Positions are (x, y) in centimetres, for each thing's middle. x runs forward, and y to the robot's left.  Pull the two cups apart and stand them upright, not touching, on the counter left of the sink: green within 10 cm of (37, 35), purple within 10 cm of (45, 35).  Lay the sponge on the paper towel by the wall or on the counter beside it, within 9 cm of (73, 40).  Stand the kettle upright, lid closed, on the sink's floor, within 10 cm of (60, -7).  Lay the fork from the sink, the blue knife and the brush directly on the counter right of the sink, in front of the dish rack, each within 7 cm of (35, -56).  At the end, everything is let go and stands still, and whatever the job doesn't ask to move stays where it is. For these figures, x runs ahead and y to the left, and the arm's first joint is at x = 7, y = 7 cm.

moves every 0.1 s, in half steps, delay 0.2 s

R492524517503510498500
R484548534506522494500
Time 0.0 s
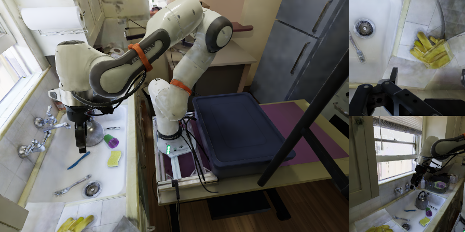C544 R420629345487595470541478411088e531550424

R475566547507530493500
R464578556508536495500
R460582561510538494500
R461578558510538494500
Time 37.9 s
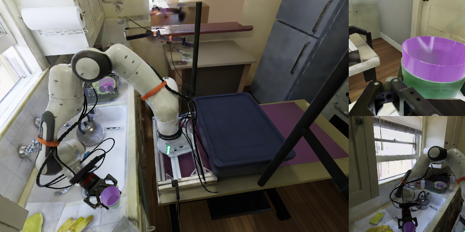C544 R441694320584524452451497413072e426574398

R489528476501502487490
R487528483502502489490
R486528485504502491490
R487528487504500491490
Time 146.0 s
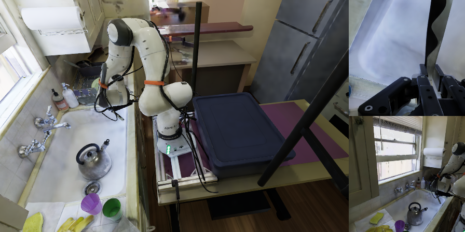C544 R390711489466592520427487433016e457563452

R579470547493552504490
R552478538495536503490
R540482552496532505490
R532486565497530507490
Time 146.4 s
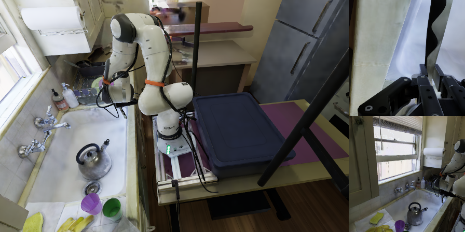C544 R403708494471592525412484455016e462558449

R521490560499522506490
R511494576500518507490
R499498588501514509490
R489502595502512511490
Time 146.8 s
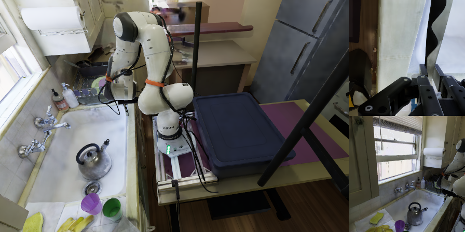C544 R409706501473592528407483467016e465557450

R480510603502508511490e509536551
R473518607502502511490e509544558
R468522610502500511490
R473524588501500509490
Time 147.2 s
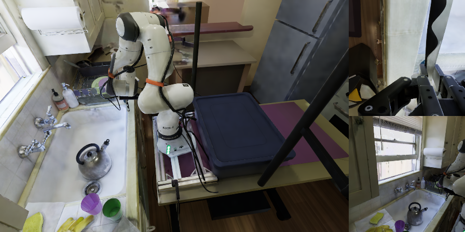C544 R410704513471590532406480472016e467558453

R470522590500496507490
R466518595500494504490
R463514606500490504490
R467514590502490503490
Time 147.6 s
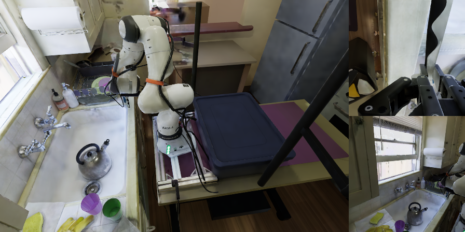C544 R408705525469589533407478472016e468562459

R466512592500482500490
R470512590498478497490
R468508591498474494490
R475506575500480496490
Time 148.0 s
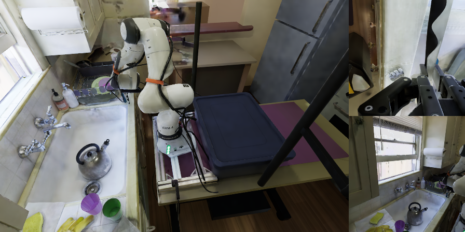C544 R404705536467589532408478468016e469566462

R475516565500480496490
R475526554498480494490
R476530548498482494490
R477534543500484496490
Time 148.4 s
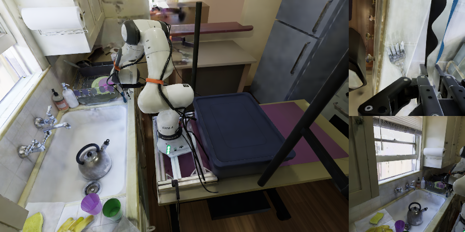C544 R402704545468590528410480461016e469568464

R478536533501488497490
R481536526501490497490
R483536522501492497490
R483534522500492500490
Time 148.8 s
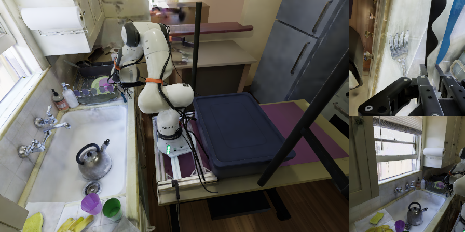C544 R401707548468591526412482456016e468571466

R483534522500492500490
R485530521500492500490
R487524520500492500490
R488518519500492500490
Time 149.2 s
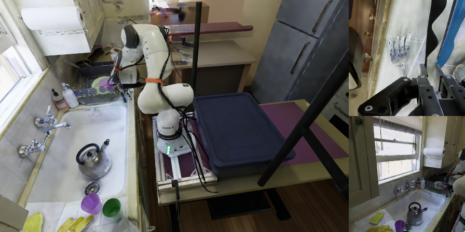C544 R400710549469592525412483455016e466573468

R490514518500494500490
R490512518
R491512515
R492512514
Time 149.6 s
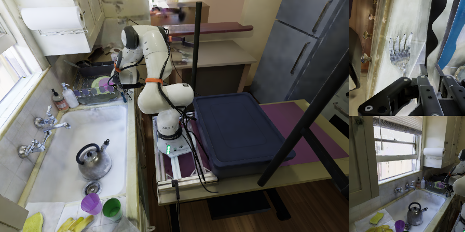C544 R400711550469592525413483455016e466575469

R495510510
R496506505
hold
hold
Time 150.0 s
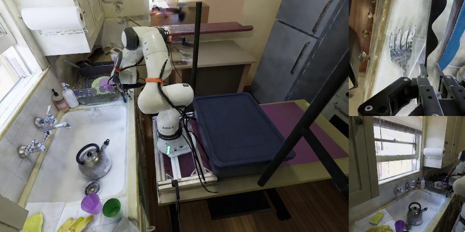C544 R399713551468592524414483453016e466577470

R501496497
R501496497
R501496497
R501496497
R501496497
R501496497
R501496497
R501496497
R501496497
R502496496
R503498498
R503498498
R503498498
R502498496
R502498496
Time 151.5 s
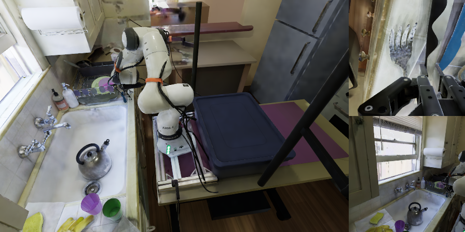C544 R399713552468592524414482453016e466577470

R502498496
R502498496500500500514
R502498496500500500508
R501498497502500499508
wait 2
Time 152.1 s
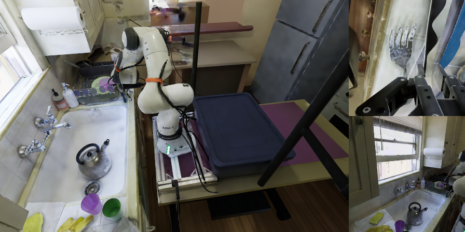C544 R399712552468592524414482453024e466577470

hold
hold
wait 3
R499502503
R500502504
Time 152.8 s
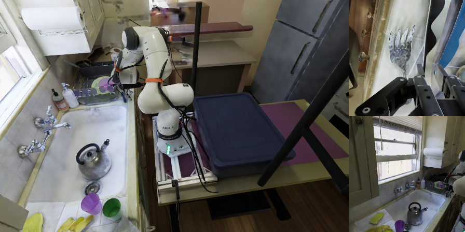C544 R399712551468592524414483453023e466576470

R500500504
R500500504
hold
hold
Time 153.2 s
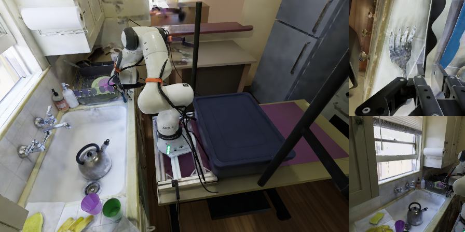C544 R399712551469592525414483452023e466577470

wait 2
R508462495499500506500
R519422488498500511500
R525412472496496512500
R535414459496492512500
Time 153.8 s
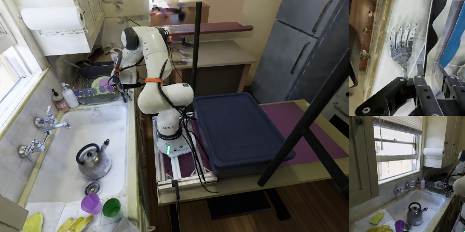C544 R399711552468591525414483453023e467575469

R541436431497484507500
R542456409496480505500
R536468404498478504500
R527470400499478503500
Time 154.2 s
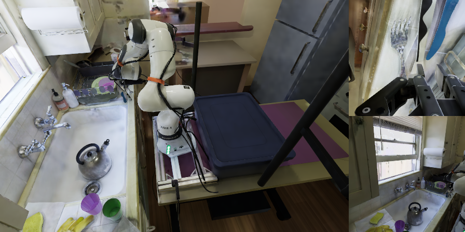C544 R402700548462589524416477450023e476568467

R518468401500478500500
R512464403500478500500
R502460402502476499500
R498458404502476499500
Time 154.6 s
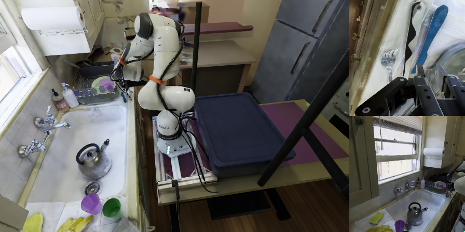C544 R405697534459589518422475443023e484562464

R497458409501478497500
R501464431501484497500
R500468441501486497500
R499470451501486497500
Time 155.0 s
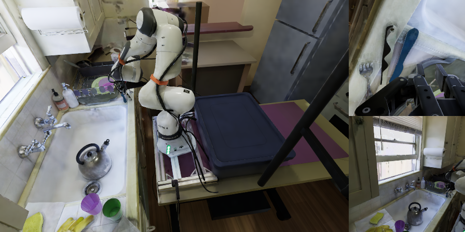C544 R403693519457589513428475435023e488557459

R498472456501488497500
R498474463501488497500
R501478471501490497500
R502480477499492498500
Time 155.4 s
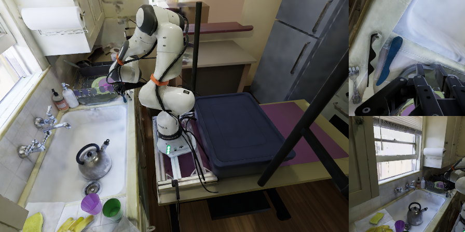C544 R401691511457589511431475431023e488554455

R503480482499492498500
R502480485499492498500
R500482486498492497500
R499482484498492497500
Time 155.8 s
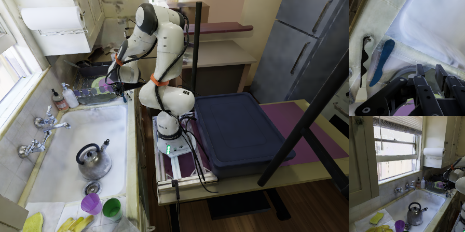C544 R400689507457590510433476430023e488553452

R500482488499494498500
R503484493
R504486500
R507488503
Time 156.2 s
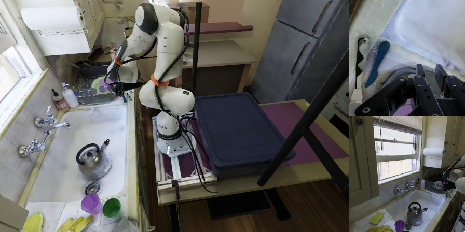C544 R399689505457590509435476428023e488552451

R505488504
R503486505
R502488503
R502490503
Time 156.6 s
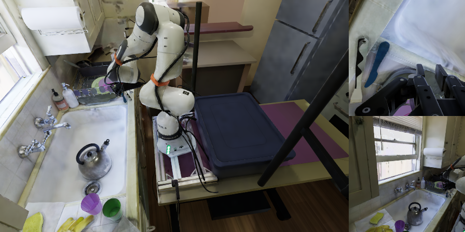C544 R400688504457590509435476428023e489551451

R499494503
R497498502
R497500502
R497500502
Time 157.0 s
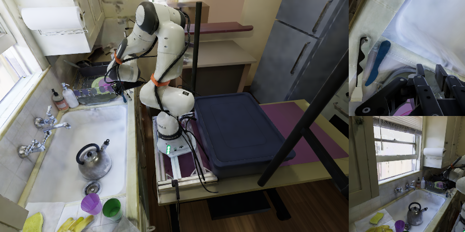C544 R401687505458590508435476427023e489551449

R497500502
R497500502
R497500502
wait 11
R497502499500500500540
R497500499500500500540
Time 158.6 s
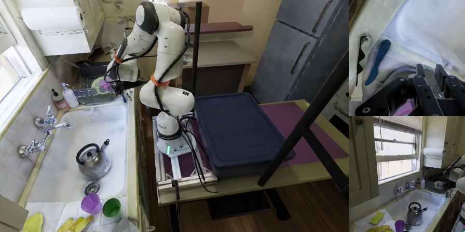C544 R400687505457590508436476427024e489550449

R498500501500500500540
R498500501500500500540
R498500501500500500540
R500500500500500500536
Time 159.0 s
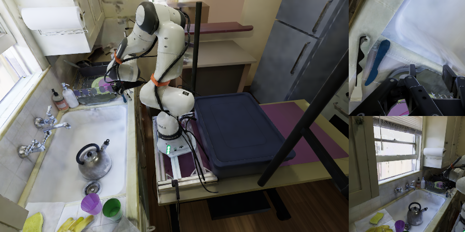C544 R400687505457590508436476427048e489551449

R500500500500500500528
R500500500500500500519
R500500500500500500510
hold
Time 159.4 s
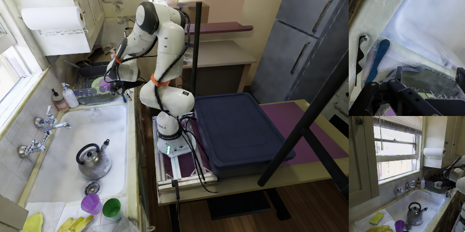C544 R400687505457590508436476427082e489551450

hold
hold
hold
hold
